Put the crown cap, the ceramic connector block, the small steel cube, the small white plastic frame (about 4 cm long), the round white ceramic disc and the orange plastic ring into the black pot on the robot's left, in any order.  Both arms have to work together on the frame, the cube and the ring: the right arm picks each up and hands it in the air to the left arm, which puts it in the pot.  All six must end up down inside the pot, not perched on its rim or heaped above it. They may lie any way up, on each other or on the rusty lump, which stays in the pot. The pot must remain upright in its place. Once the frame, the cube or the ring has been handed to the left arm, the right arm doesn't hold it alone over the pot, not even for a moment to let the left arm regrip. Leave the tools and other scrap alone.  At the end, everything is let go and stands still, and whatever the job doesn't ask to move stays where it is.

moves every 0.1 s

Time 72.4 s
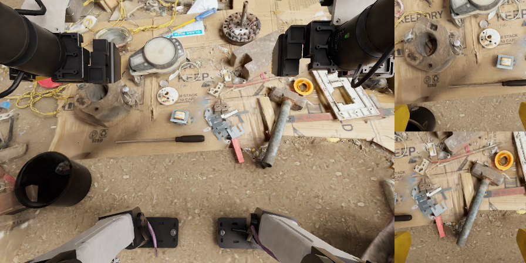C567 R547566314500590544600501499094 L448566314498590544600503498094

R506509505499502500491
R512519510499503501491
R519529517497508502495
R523533523496512502500
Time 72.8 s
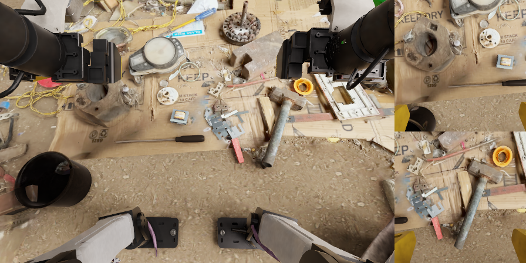C567 R550571316501591541600502494086 L448566314498590544600503498094

R522531527496513502500
R523531527496515502500
R525531525496517503500
R526531524496518503500
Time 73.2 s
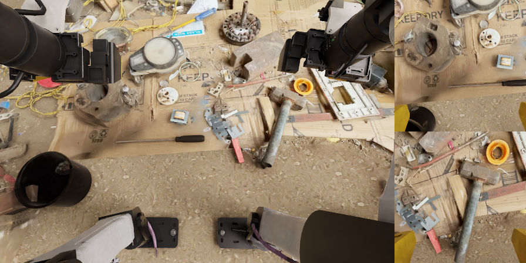C567 R556581324503593536598504481086 L448566314498590544600503498094

R526532524495518503500
R526533524495519502500
R525533523494519502500
R526531523495519502500
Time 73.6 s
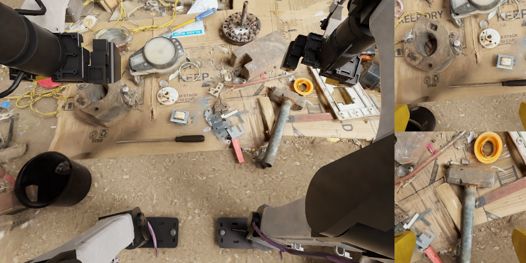C567 R562593331505596527593505464086 L448566314498590544600503498094

R527529524496519502500
R528525525497519501500
R528525525496519501500
R527526525496519501500
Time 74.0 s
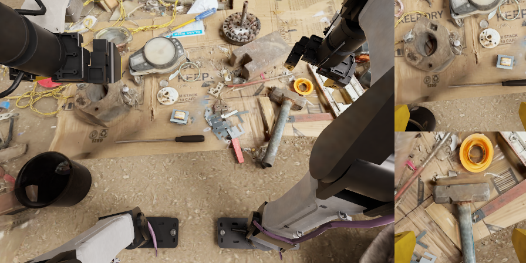C567 R570603339506598521586505449086 L448566314498590544600503498094

R527528523495519502500
R526530521494519502500
R526531520494519502500
R523530517493518502500
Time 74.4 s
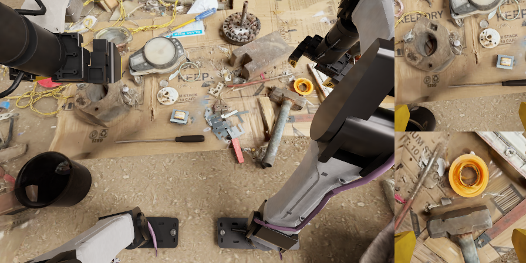C567 R577613348507599515576505435086 L448566314498590544600503498094

R516521508494514502500
R512519504494510501500
R509516501495508501500
R510517503496506500500
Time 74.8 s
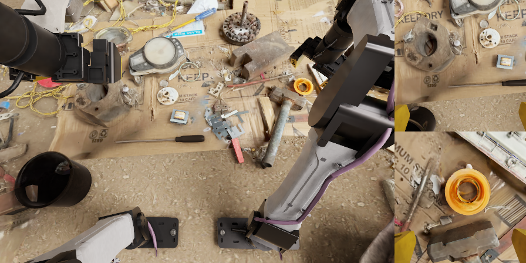C567 R580619352507599512569504428086 L448566314498590544600503498094

R509519502496506501500
R509517502496505500500
R509513502497504500500
R508511502497504500500
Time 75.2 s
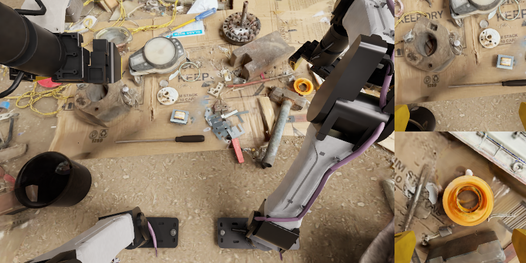C567 R582624354506599510567503426086 L448566314498590544600503498094

R508510502497504500500
R508511501497503500500
R507512499497503500500
R506510497496503500500
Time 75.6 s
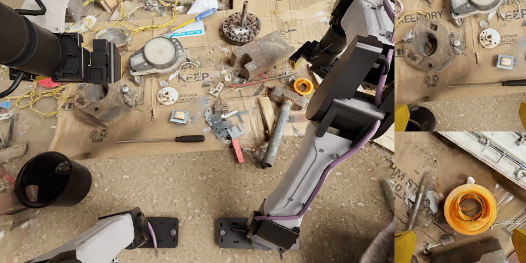C567 R583626355506599510566503425086 L448566314498590544600503498094

R505508497497503500500
R505506497497502500500
R504505496497502500500
R504505496497502500500
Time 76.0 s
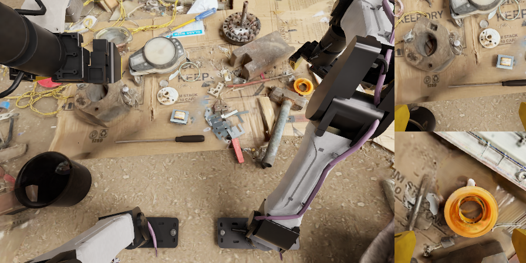C567 R583626356506599510565503424086 L448566314498590544600503498094

R504505495497502500500
R504505495497501500500
R502503495
R501501497
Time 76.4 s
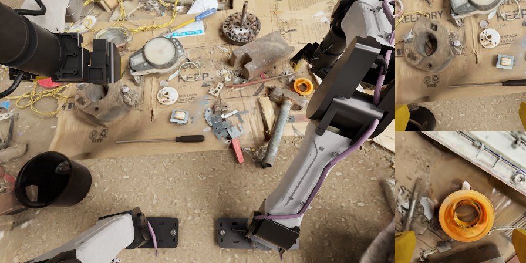C567 R584628355506599508564502423086 L448566314498590544600503498094

hold
hold
hold
hold
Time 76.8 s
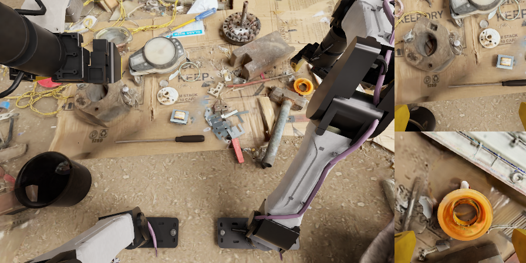C567 R584627355506600507564502423086 L448566314498590544600503498094

hold
R499509497
R499516495
R499520493
R501515498
R504508504503500498500
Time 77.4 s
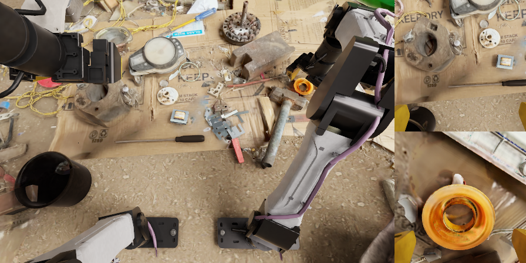C567 R583634352505600504564500423086 L448566314498590544600503498094

R505505506504500498500
R503508503
R502510501
R502511500
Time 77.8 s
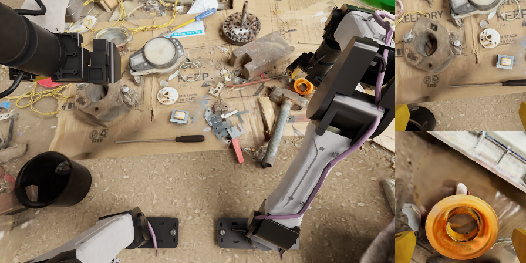C567 R584635354506600507564501423086 L448566314498590544600503498094

R502512501
R502513500
R501512499
R500509498
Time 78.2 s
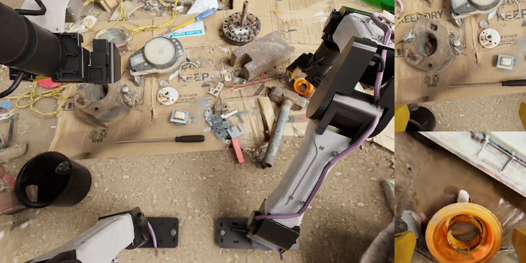C567 R585637355507600507564501423086 L448566314498590544600503498094

R500507498
R500506498
R500506497
R500505498
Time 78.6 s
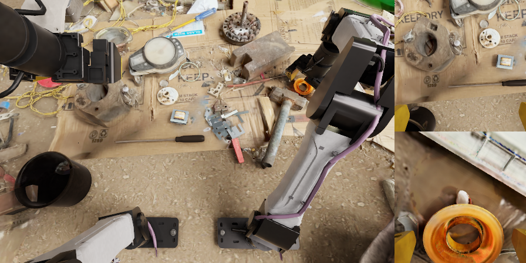C567 R585638354506600507564501423086 L448566314498590544600503498094

R500503499
hold
hold
hold
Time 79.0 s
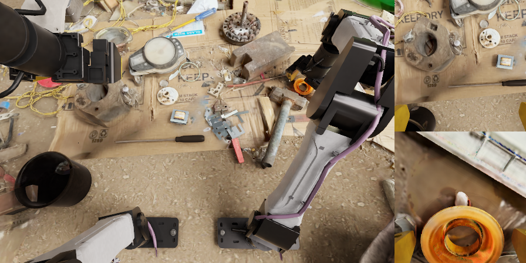C567 R585638354507600507564501423086 L448566314498590544600503498094

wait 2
R499500499500500500495 L500500500500500500495
R500500499500500500495 L500500500500500500495
R500499500500500500490 L500500500500500500490
R500499500500500500490 L500500500500500500490
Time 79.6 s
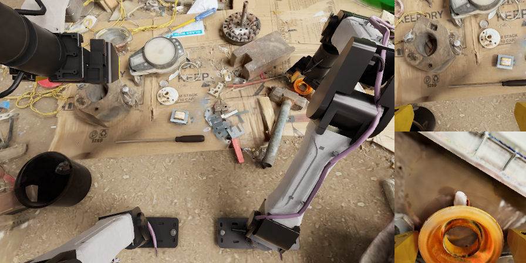C567 R585639354507600507564501423076 L448566314498590544600503498084

R500499500500500500490 L500500500500500500490
R500499500500500500490 L500500500500500500490
R500499500500500500490 L500500500500500500490
R500499500500500500490 L500500500500500500490
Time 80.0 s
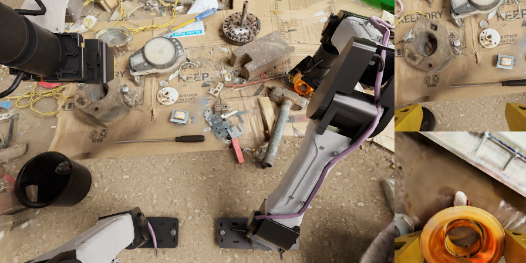C567 R585639354507600507564501423064 L448566314498590544600503498069

R500499501500500500490 L500500500500500500490
R500499501500500500495 L500500500500500500490
R500499501500500500495 L500500500500500500490
R500498501501500500495 L500500500500500500490
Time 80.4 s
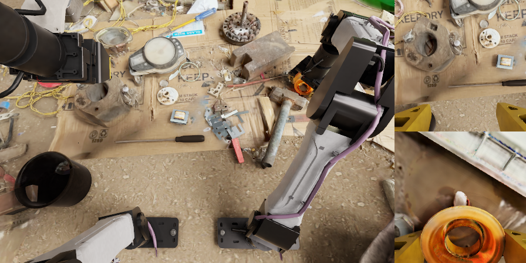C567 R585639354507600507564501423064 L448566314498590544600503498056

R500498501501500500505 L500500500500500500490
L500500500500500500494
hold
hold
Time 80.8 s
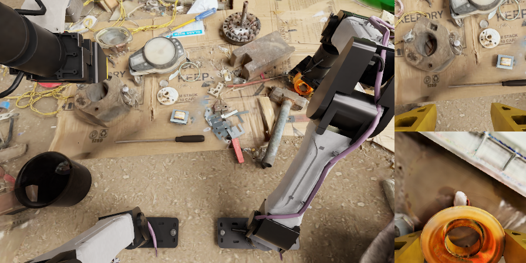C567 R585639354507600507564501423064 L448566314498590544600503498046

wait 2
R500486502 L507505498502499497500
R500473504 L514510496504498493500
R492462503501499501500 L518511496506497489500
R482458499 L519505500509496487500
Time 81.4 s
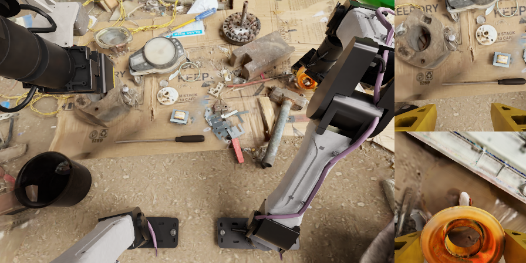C567 R585633355507599508564502423064 L450571312502590545600498501046

R472462492499498504500 L517501504511496486500
R462462489500498506500 L517502506511497486500
R455463491503497507500 L516502506510497486500
R451467490504497508500 L516501506510497486500
